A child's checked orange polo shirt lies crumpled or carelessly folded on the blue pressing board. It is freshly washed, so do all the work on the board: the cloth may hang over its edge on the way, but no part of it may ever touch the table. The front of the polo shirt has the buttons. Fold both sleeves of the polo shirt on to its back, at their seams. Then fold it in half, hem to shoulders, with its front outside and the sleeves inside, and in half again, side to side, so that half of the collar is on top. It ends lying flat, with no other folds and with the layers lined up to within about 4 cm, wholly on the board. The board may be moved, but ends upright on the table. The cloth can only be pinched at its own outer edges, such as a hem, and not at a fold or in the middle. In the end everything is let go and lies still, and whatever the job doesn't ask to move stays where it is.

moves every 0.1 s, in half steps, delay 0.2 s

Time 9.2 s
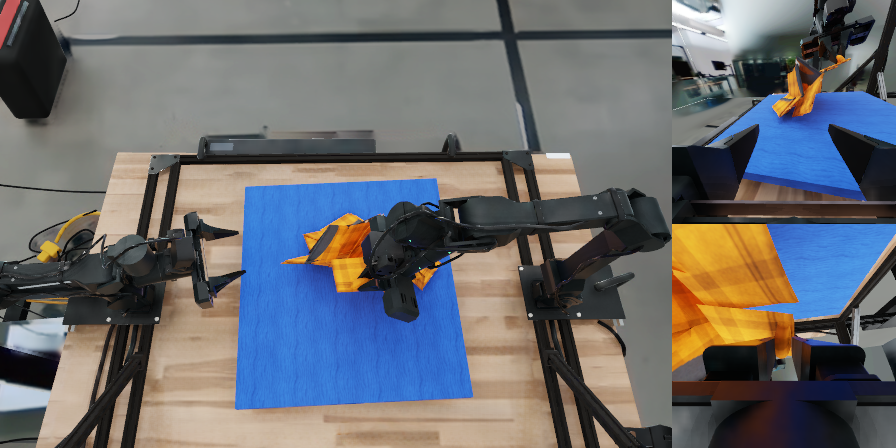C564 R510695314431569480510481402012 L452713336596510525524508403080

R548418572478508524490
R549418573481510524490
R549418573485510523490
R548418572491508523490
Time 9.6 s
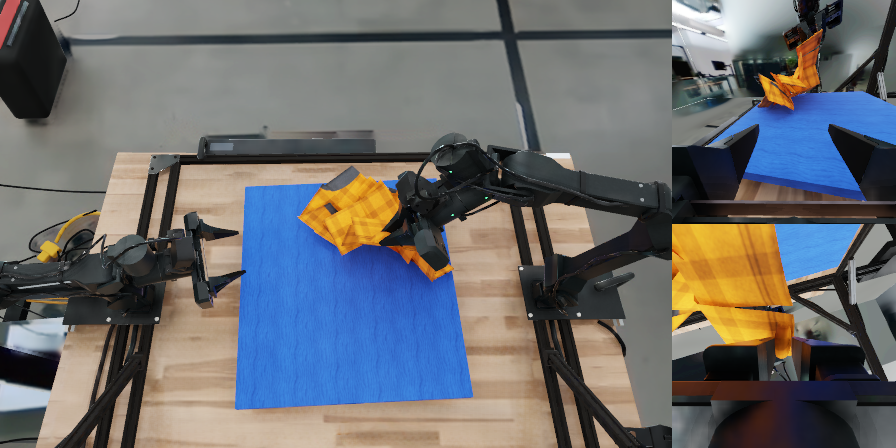C564 R519679329420554474507466406012 L452713336596510525524508403080

R548416572494508524490
R548414572497510524490
R550414571501510523490
R548414569505510522490
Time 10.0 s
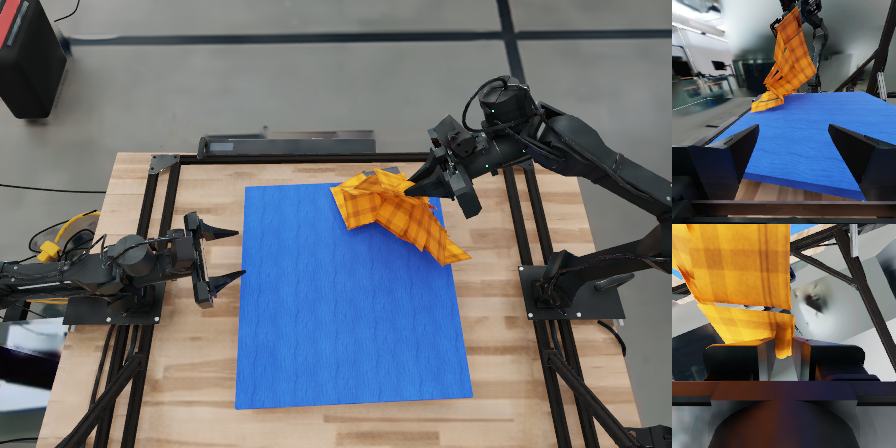C564 R528663344411539477507460409012 L452713336596510525524508403080

R547416570505510522490
R544412567508514522490
R543408563511514519490
R540400556513514518490
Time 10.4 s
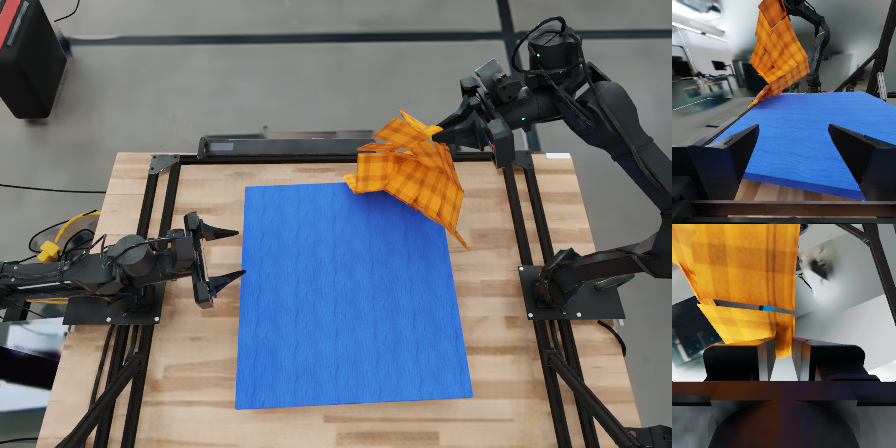C564 R538646360404525485505462408012 L452713336596510525524508403080

R537398553511512519490
R533396548506510519490
R532392544503506521490
R533394545500504524490
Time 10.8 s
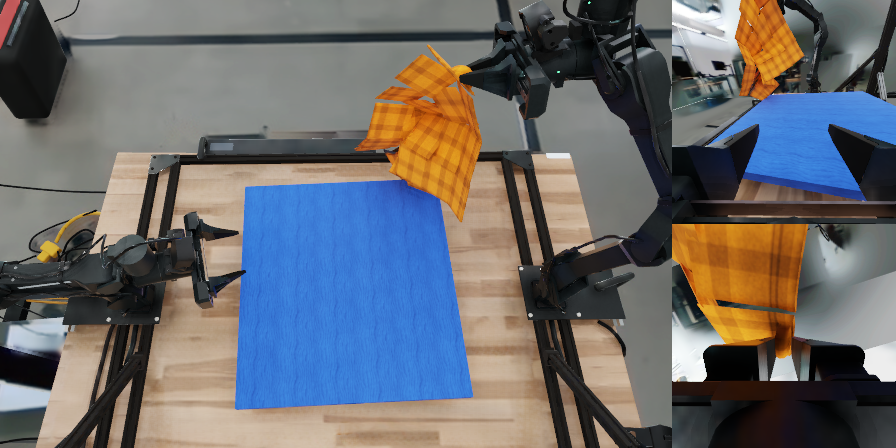C564 R545627372401512495501469405012 L452713336596510525524508403080

R535396547498502525490
R536400551501508526490
R537402553506514526490
R531422542508514522490
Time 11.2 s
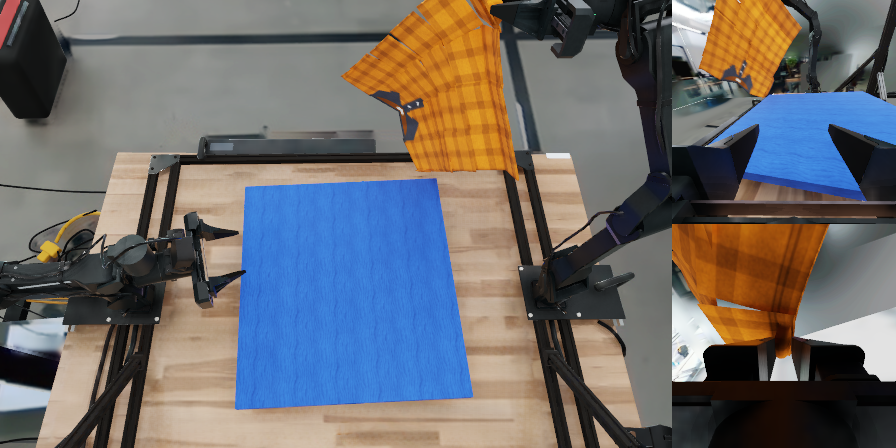C564 R552606383400496498503467405012 L452713336596510525524508403080

R523444530509512516490
R512472514505506509490
R504488502
R502496496
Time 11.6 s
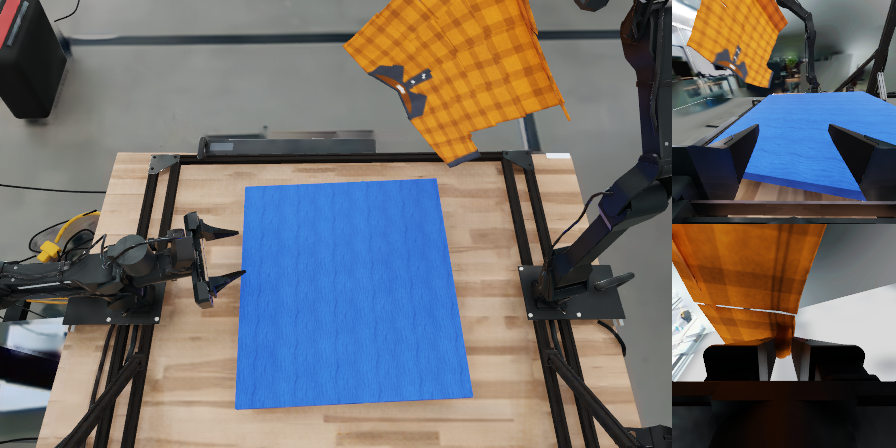C564 R557593392402483506499471404012 L452713336596510525524508403080

R502496496
R500496497
R500496494
hold
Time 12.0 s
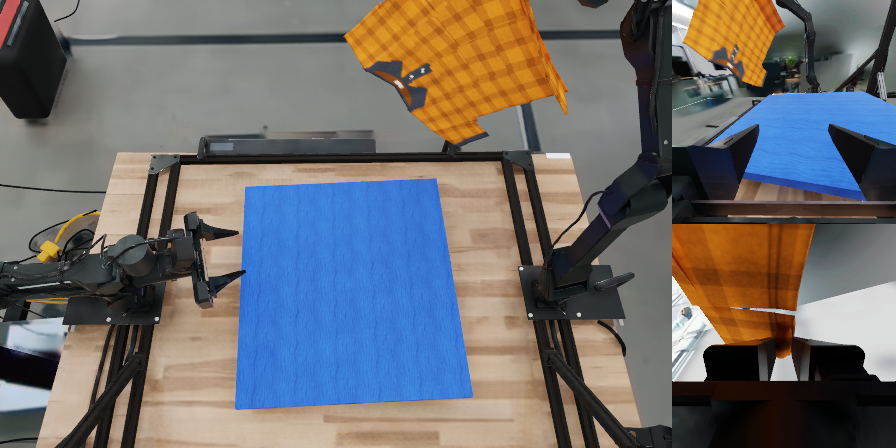C564 R557593392402482506499471404012 L452713336596510525524508403080

hold
hold
hold
hold
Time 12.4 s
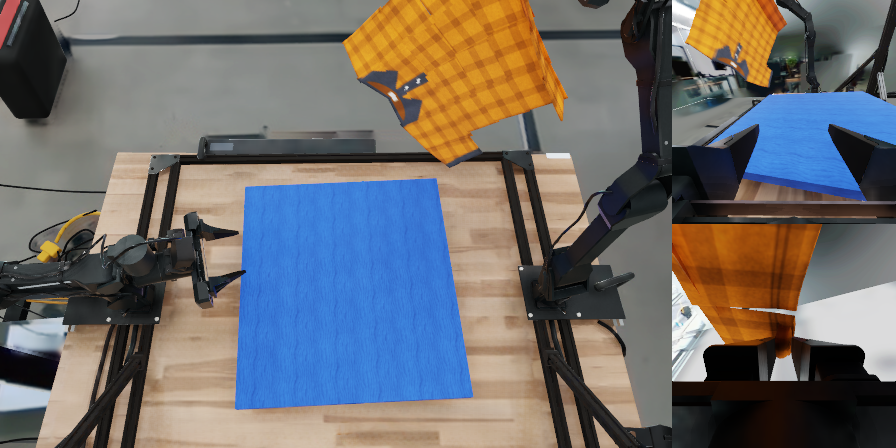C564 R557593392402482506499472404012 L452713336596510525524508403080

hold
hold
hold
hold
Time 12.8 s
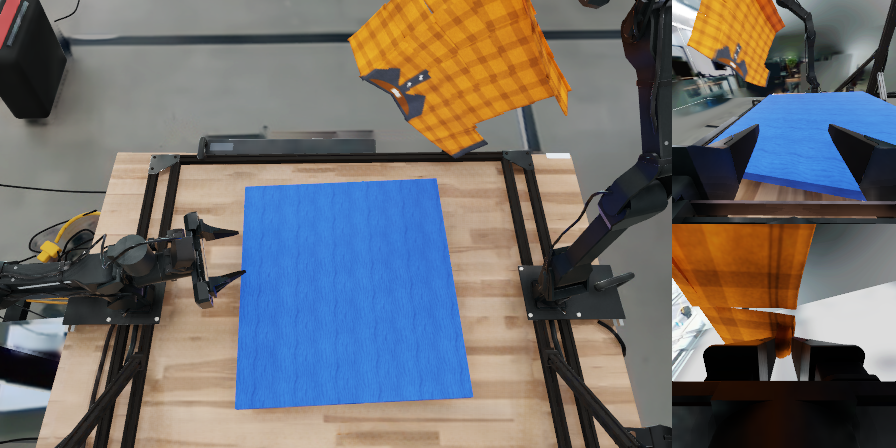C564 R557592392402482506499472404012 L452713336596510525524508403080

hold
hold
hold
hold
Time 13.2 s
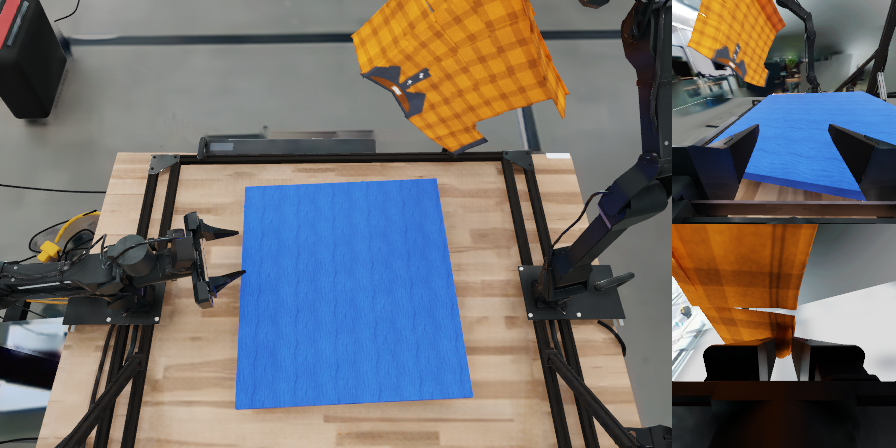C564 R557592392402482506499472404012 L452713336596510525524508403080

hold
hold
hold
hold
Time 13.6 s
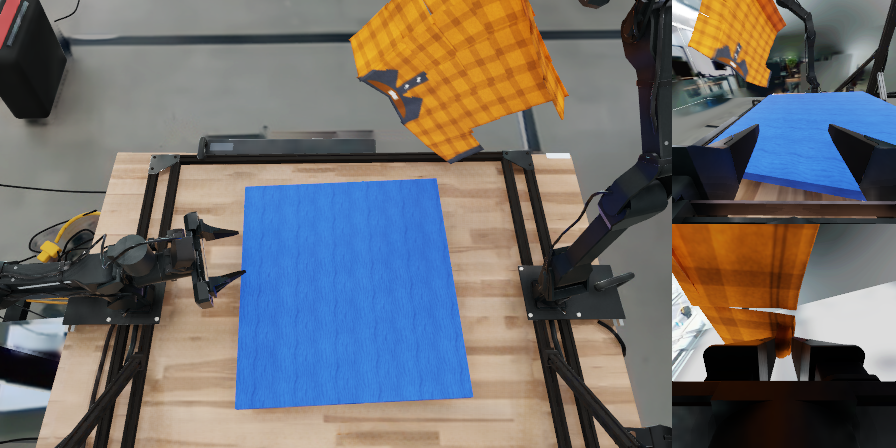C564 R557592392402482506499472404012 L452713336596510525524508403080

hold
hold
hold
hold
